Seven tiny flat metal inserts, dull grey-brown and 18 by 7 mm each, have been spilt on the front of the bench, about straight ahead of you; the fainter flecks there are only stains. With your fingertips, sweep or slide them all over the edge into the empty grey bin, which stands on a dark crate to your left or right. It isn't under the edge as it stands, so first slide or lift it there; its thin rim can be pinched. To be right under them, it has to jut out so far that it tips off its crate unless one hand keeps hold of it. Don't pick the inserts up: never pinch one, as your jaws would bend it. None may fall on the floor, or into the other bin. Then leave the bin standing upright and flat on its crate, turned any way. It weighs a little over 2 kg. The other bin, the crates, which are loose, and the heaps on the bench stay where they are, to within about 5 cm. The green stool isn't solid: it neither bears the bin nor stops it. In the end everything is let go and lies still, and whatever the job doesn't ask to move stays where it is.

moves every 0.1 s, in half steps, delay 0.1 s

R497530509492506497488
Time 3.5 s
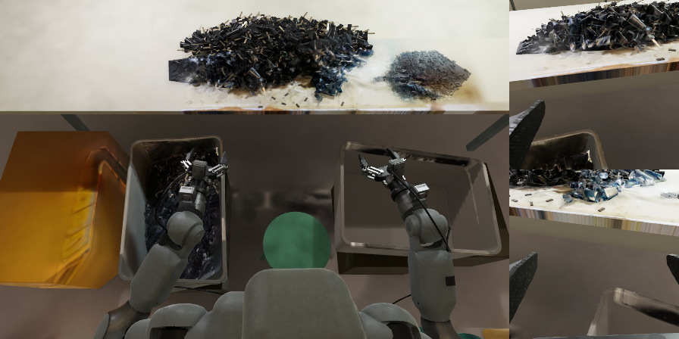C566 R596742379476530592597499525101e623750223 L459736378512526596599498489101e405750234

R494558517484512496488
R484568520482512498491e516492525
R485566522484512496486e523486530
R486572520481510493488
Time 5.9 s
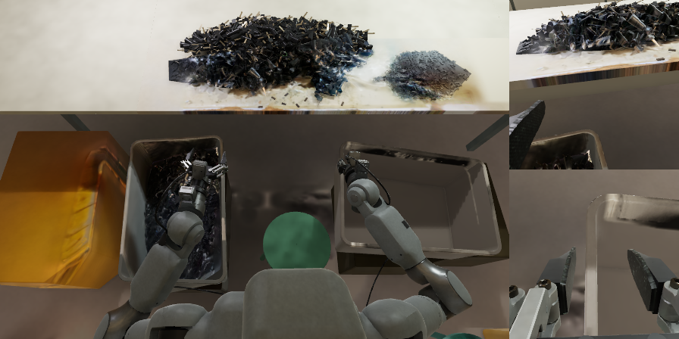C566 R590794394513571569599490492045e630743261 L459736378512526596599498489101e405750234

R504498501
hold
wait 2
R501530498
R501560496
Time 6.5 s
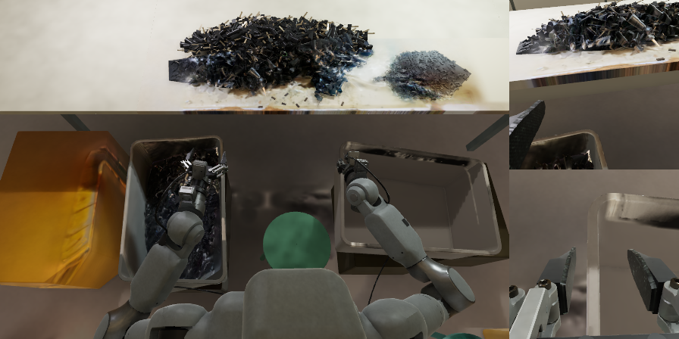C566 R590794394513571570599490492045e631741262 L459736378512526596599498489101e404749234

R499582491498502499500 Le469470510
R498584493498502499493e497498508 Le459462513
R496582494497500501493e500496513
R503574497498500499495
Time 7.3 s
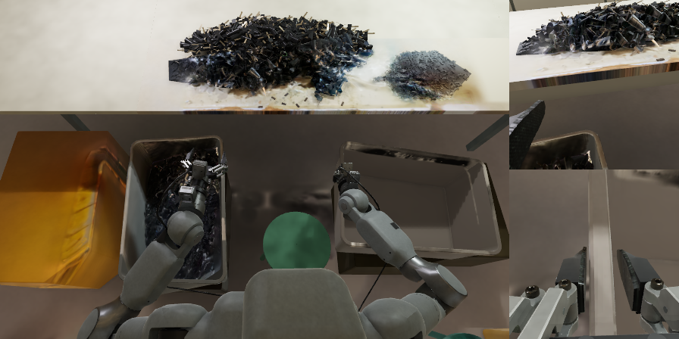C566 R590818394514570570599490490022e628743263 L459736378512526596599498488101e397742236

R499504497500500500483
hold
hold
hold
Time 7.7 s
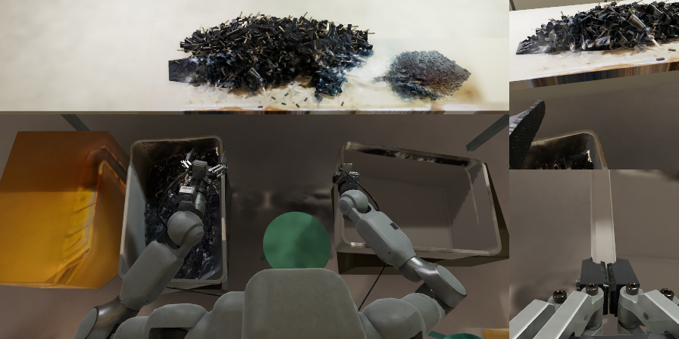C566 R590818394514571570599490491004e627744263 L459736378512526596599498489101e396742237

R484502513
R468502529
R448502543
R435502549e458512557 Le480476508
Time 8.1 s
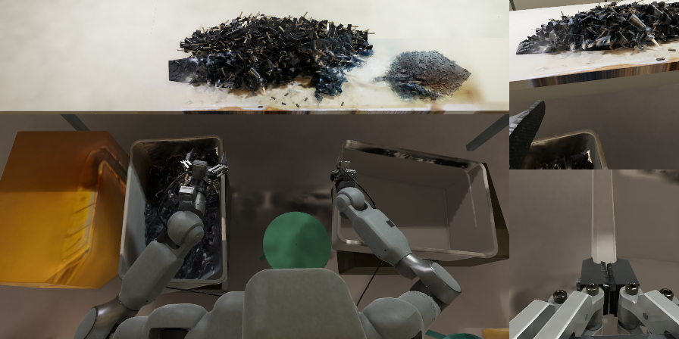C566 R588818397516570570599489489004e624745266 L459736378512526596599498489101e396741237

R429502548e458508557 Le477472511
R427502548
R426502550499498504496
R429500548
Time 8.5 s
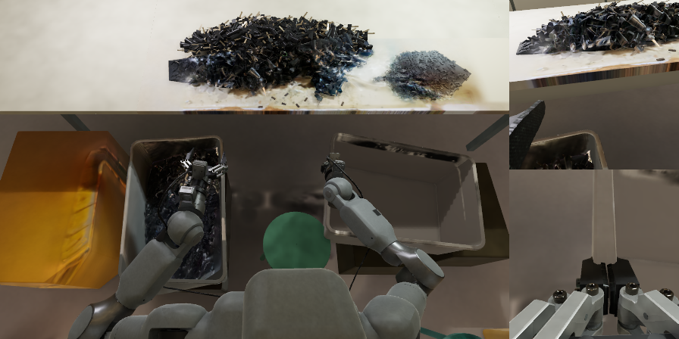C566 R579819407517570569599488488004e616748276 L459736378512526596599498489101e393738238

R429500548 Le485478507
R430500551 Le482476508
R429500548e447492557
R439498537e461488547
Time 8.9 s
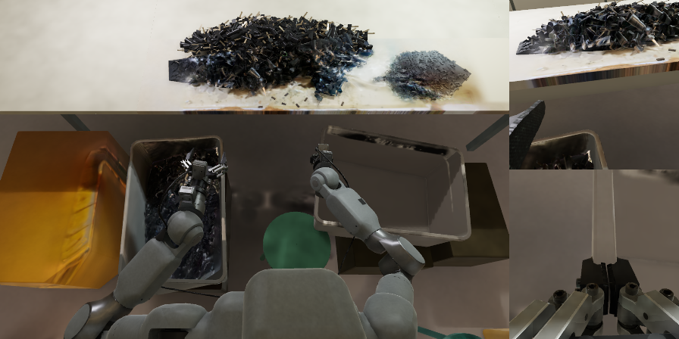C566 R568819416517570569599488488004e606749285 L459736378512526596599498489101e392736239

R451498529
R468498518499498502533
R476498508499498502533
R484498503499498502526
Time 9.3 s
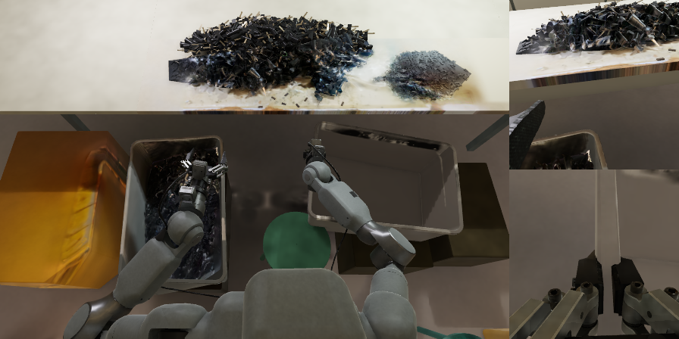C566 R562819421516571569599489488018e601748291 L459736378512526596599498489101e392736239

R496498500499498502509
hold
R497496501
R497496503
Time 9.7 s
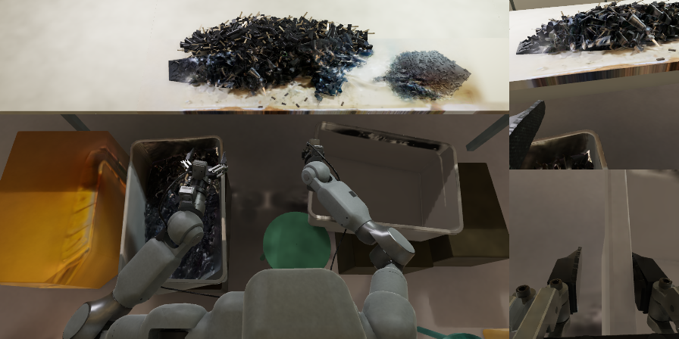C566 R561819421515571569599489489035e600748291 L459736378512526596599498489101e392736239

R497498501
R497472490 L526516503496500500494
R496444482 L551530506491502501494
R492428480 L568538506490504498495e527530548
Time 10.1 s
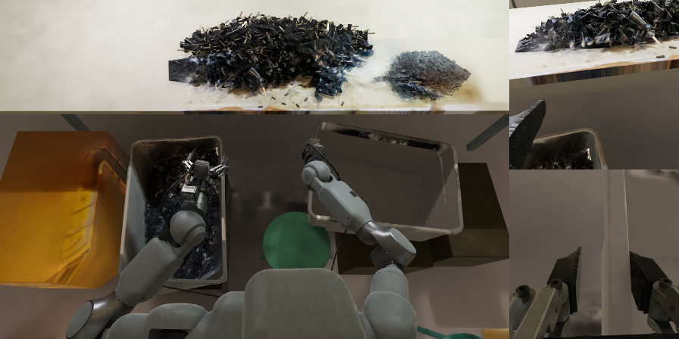C566 R561816420515571568599489489035e602747291 L461738379511528595599498489098e393738241

R491428478 L565536509492504499493e524524551
R494430475e537478499 L569538509491504501494
R496430475e539472504 L567538508491504501495
R496426477 L567538508489504500493e532522552
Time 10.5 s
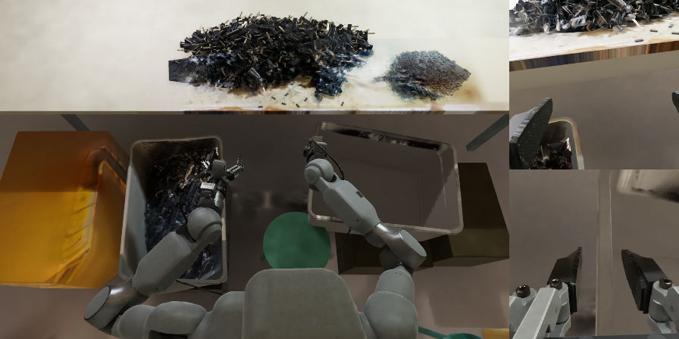C566 R560802415515572568599490489035e608745289 L474745380513534593599497487090e400744251

R492426476 L565540509489502500494e528512557
R496428475 L567536508491502501500
R501426479504500501494e538462508 L568538506491504501493
R501426481504498501494e545450512 L567538508489504500494e534510553
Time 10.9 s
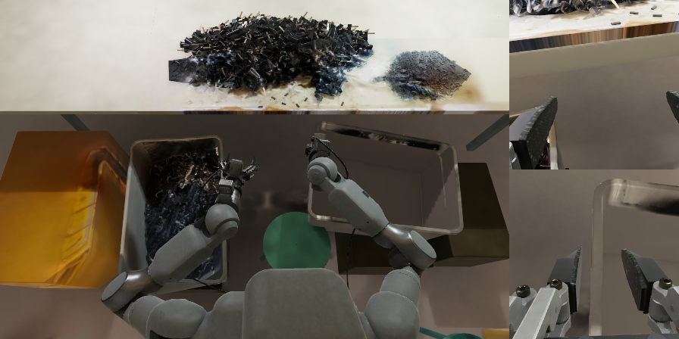C566 R560789410515571568599490489035e613741289 L487753382514540590599496486084e407748261

R503422486504496500495 L563538508489502500500e528500557
R500424489506494500493 L567536510491504501493
R503424492506494502494 L569538509491504501494
R504424495506494502495e540444506 L566540507490504503495
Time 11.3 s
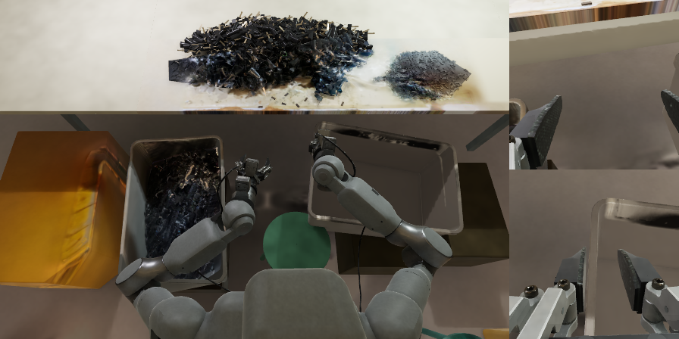C566 R561775407512570570599491491027e620733290 L500760383516547587599495484076e414750270

R506420502509492503492e547434507 L566540507489504502493e535494556
R508420507511490500493 L566540507489502500494e531486560
R506426507510490502495 L562532510493502502500
R504426508509488503491e534448495 L567538508491504501493
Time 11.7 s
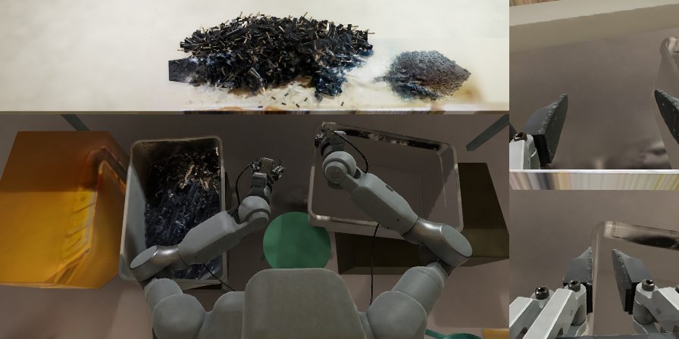C566 R562760407507566575600493497019e628724290 L512767385517553583598495483068e422751279

R509422510509490503492e538440495 L566540507489504502494e545494544
R511422510510490502494 L563540508489502502495e541488549
R505426508509490503495 L562534510491502501493
R508426507509490503500 L565538509491502501494
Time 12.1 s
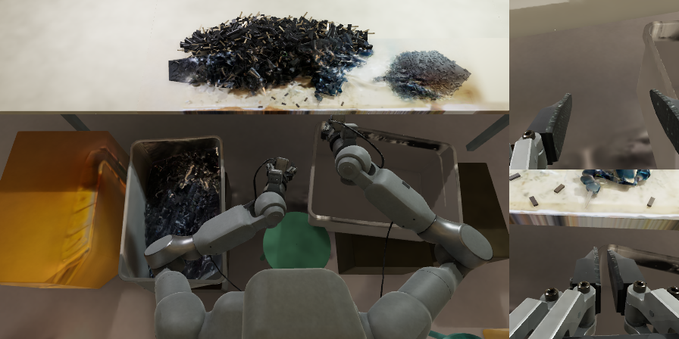C566 R563746409500562579600495504011e634714288 L525775386518559579598494482061e431750288

R507424509509490503500e528448489 L563540508491502501500e547486541
R506454507506494502500e521450495 L564540506491502501493e543478546
R505482504 L562536512492504504494
L561534508490504503495
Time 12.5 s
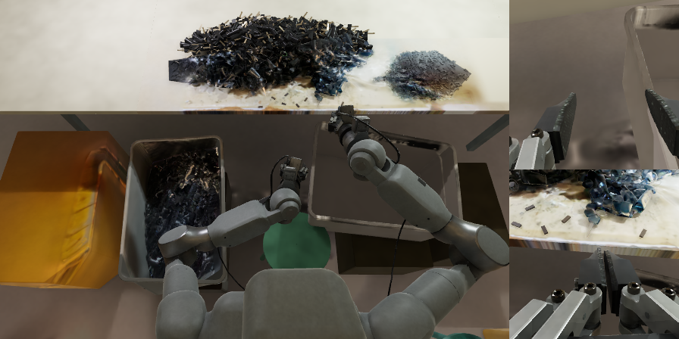C566 R564734410494558581600497509006e638707286 L537783387519564575598493481054e440749295

L538524506493502502500
Re508472503 L530518505496500500494e519478528
Re508466501 L531520503496502500494e515472533
R504498500 L530514505
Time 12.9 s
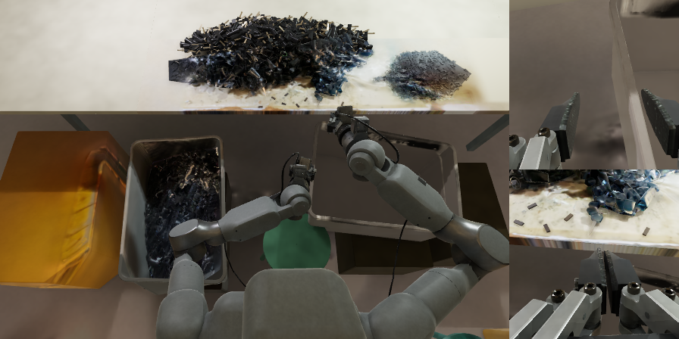C566 R564735410494558581600497509006e639705286 L545788388520568571598492480048e447747299

L526514503497502501500
L523512502
Re506470502 L520508503496502499500e511480521
Re506468502 L516508502e506476524
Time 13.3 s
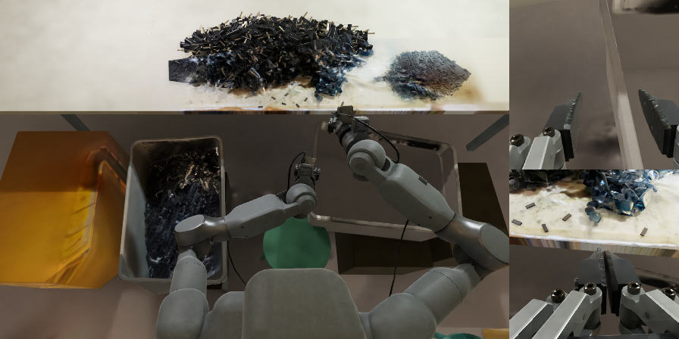C566 R564735410494558581600497509006e639703286 L550790389520569570598492479046e451744302

L513504505
L515508501497500501500
L518508498
L510502502
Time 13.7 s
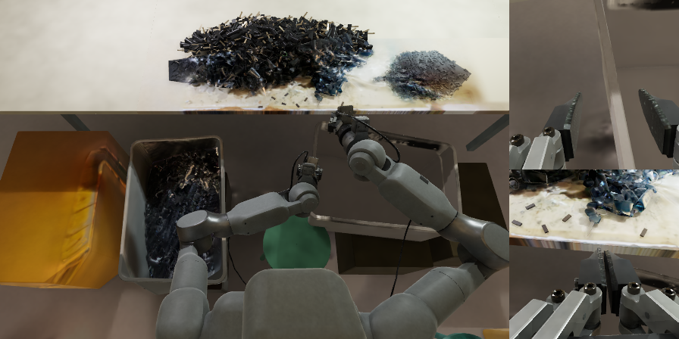C566 R564734410494558581600497509006e640700287 L552792389520570569598492479046e452742305

Re501482503 L504500501e501490509
Re501484503 L504498501e499490508
hold
hold
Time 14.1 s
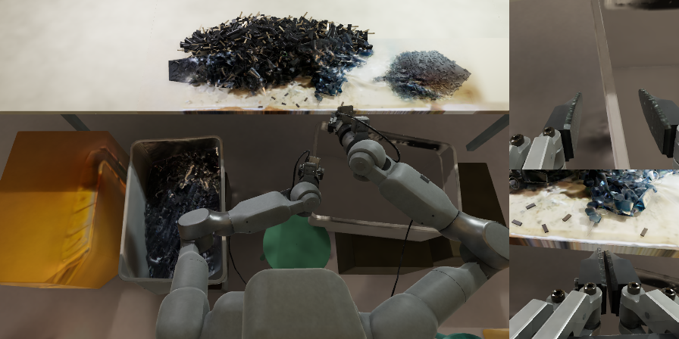C566 R564734410494558581600497509006e640698287 L553792389520570568598492479046e453741306

hold
hold
R513516524500506500500
R525530548500510500500
R532542559498514499500
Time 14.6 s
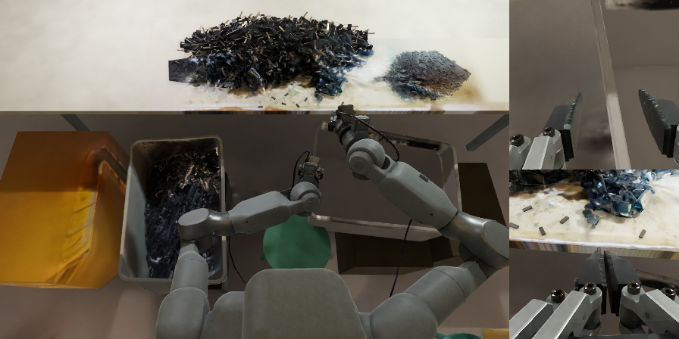C566 R565736413496557582600497507006e639698288 L553792389520570568598492479046e453741306

R526532539498510499500
R525530541500510500500 L510528495e512498502
R530534552500512500500 L519556494500496500500e527506497
R532544557498512499500 L522574491499494502500
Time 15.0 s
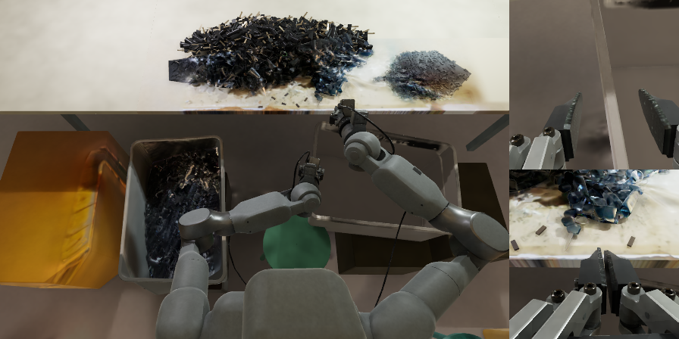C566 R571741422502557582600497500006e635700292 L554795389520570569598492480046e454741306

R524532539498510499500 L516554491
R526532539498510499500 L504552495499498502493
R528536551500512500500e473504528 L499556502500498500493
R535542560500514500500 L499570497498498499494
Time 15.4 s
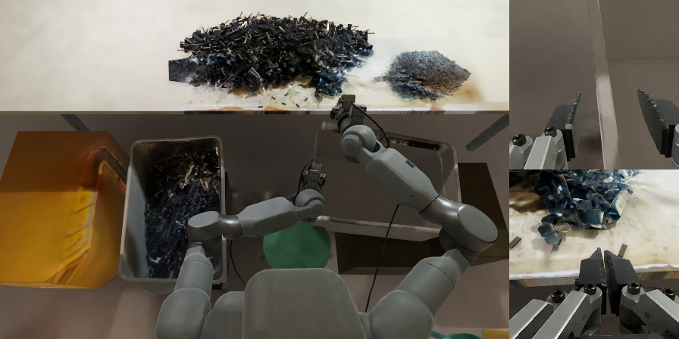C566 R575748431507558581600497493006e631703297 L557806389518570569598492482042e459743304

R528528540499510497500 L499550497
R526524539501508498500 L499530497500500500486
R525526541500510500500 L503516499500500500487
R526530539498510499500 L501516498500500500490
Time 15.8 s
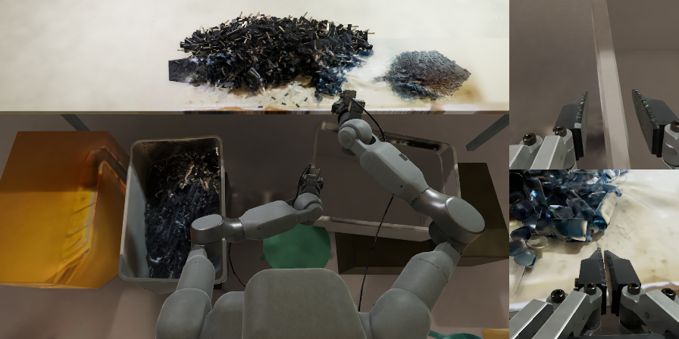C566 R580753440513557581599497487006e626704302 L557815388518570569598492483032e461745302

R522526534498508499500 L503512499
R520520527500506500500 L503510499
R515514518 L503508499
R507518509 L503504497500500500475
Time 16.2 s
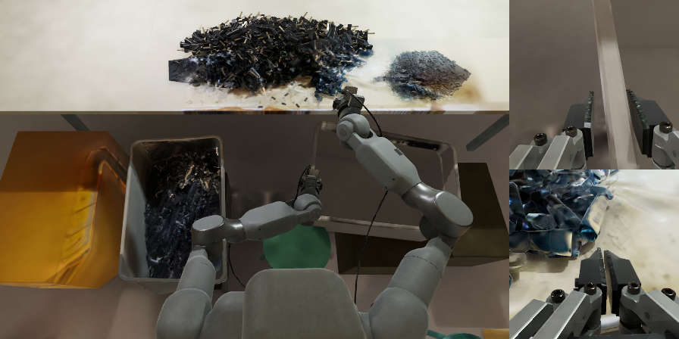C566 R583757446516558580598497482006e621705306 L557817389518570569598492482025e462746302

R501518503 L503502497500500500475e502492507
R500520500 L503500499500500500484e501490509
R500518500 L499498502500500500494
R500518500 L500498500500500500494
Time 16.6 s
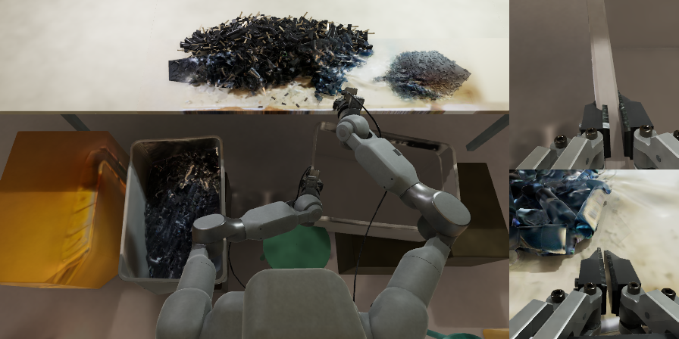C566 R584760446516558580598497482006e621706306 L557818388518570569598492482007e462745303

R500520500 L500500500500500500494
R499514502
R499508502
R500506500
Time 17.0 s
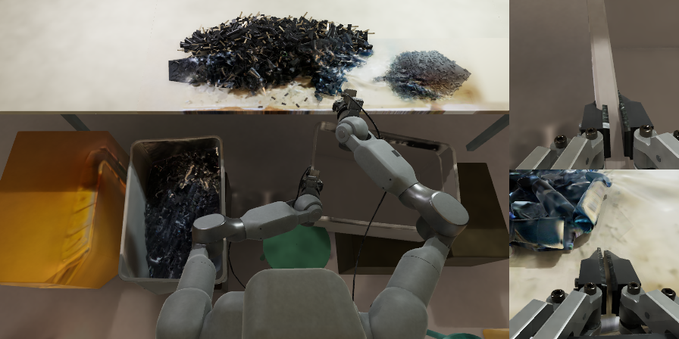C566 R584762447516558580598497482006e620707306 L557817388518570569598492482007e462745303

R501506498
R498506499
R500506500
R501506498
R499506497
R499504497
R499504497
R499504497
R501504498
R501504498
R499504497
R497504486
R494504475
R492504459
R488504445
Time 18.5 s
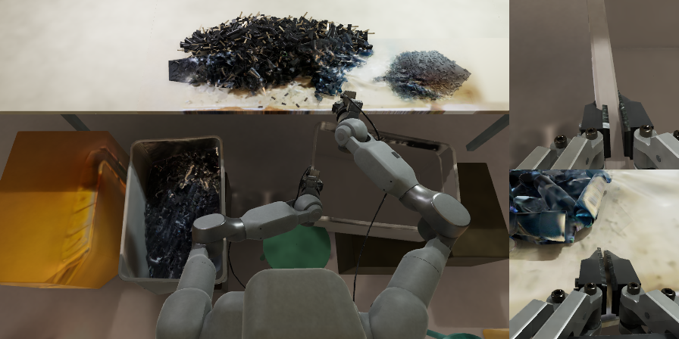C566 R584762444517557580598497481006e622707305 L557817388518570569598492482007e462745303

R486504439
R482504438
R485486458
R489466479e510504489
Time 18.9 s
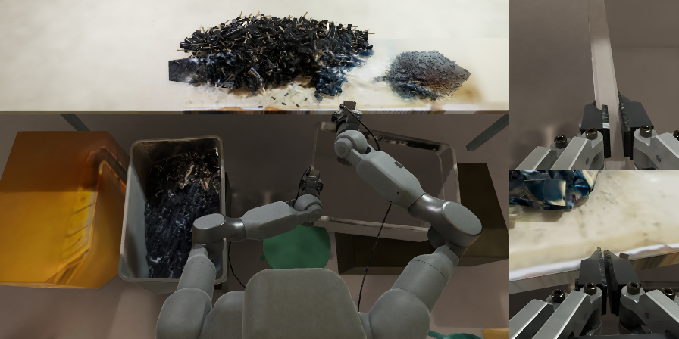C566 R582762433517558580598497481006e627708300 L557817388518570569598492482007e462745303

R466458494e489508507 L484500503
R444452503 L471498504
R420460503 L462498505
R424460510504502501500 L448498508500498500495
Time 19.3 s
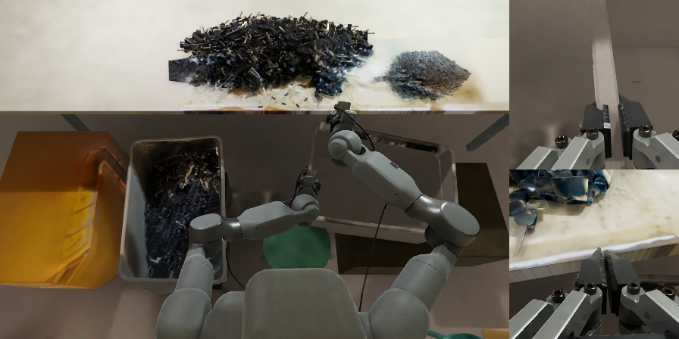C566 R574758430517559579598496481006e625709301 L554818388518570569598492482006e458745303

R427462518 L437496509500496500500
R428466522 L427496512
R449478541504508501500e434516540 L422498516502494501500
R459490559504512501500e420518543 L417498518502492501497
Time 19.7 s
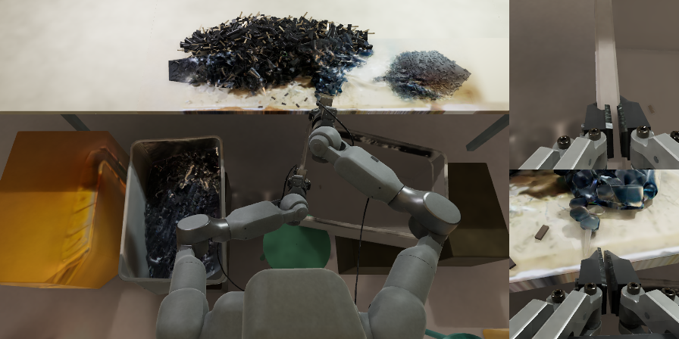C566 R560755433518559579598496480006e615710309 L543818389518571568598491483004e449744302

R466504564502512501500 L417496518502492501497
R478508566502514501500 L416494520501492503497
R482506572504514501500 L418494521501492503497
R482508572504514501500 L418494521502492501497
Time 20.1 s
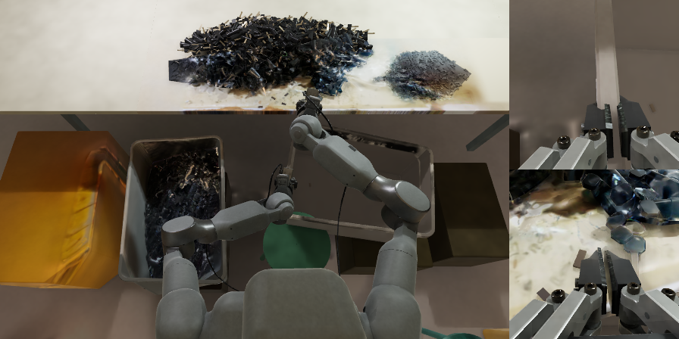C566 R551758444523559577596496474006e599713317 L530818390516571569599491486004e439743300

R498514546503510499500 L413494521502492501497
R508518520503506499500 L409494522501492503497
R514520507 L417492523503492503497
R502510505 L417490523504492501496
